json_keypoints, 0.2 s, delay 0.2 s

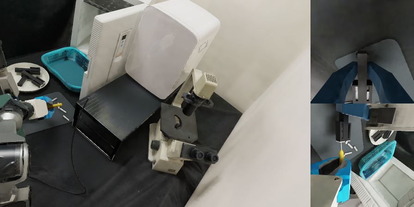R 308 -26 86, 63 34 -70, 27 75 61, 11. L 208 62 43, -2 -35 -94, 63 72 -29, 15. Camera -108 -560 879, 71 23 -67, 57 -75 35
{"right": {"points": [232.2, -66.4, 169.9, 303.9, -37.1, 77.0, 312.2, -14.3, 95.6]}, "left": {"points": [210.4, 104.6, 154.9, 218.7, 74.9, 37.7, 196.9, 49.8, 47.6]}}

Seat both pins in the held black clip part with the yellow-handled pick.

{"right": {"points": [242.0, -76.8, 174.6, 316.4, -46.8, 84.4, 324.2, -27.9, 101.0]}, "left": {"points": [212.5, 103.2, 156.9, 222.9, 69.8, 41.2, 204.2, 48.0, 49.7]}}
